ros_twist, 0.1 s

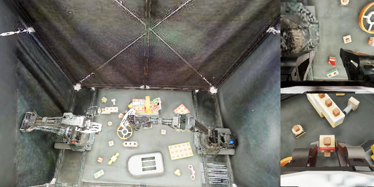R 155 174 64, 32 55 -77, 86 -51 0, 30. L -2 334 199, -1 0 -100, 0 -100 0, 53. Camera -219 19 1228, 44 2 -90, 3 -100 0

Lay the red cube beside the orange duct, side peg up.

right_twist: {linear: {x: -0.002, y: 0.000, z: -0.042}, angular: {x: 0.00, y: 0.00, z: 0.00}}
right_gripper: {position: 0.000}
left_twist: {linear: {x: 0.000, y: 0.000, z: 0.000}, angular: {x: 0.00, y: 0.00, z: 0.00}}
left_gripper: {position: 0.053}
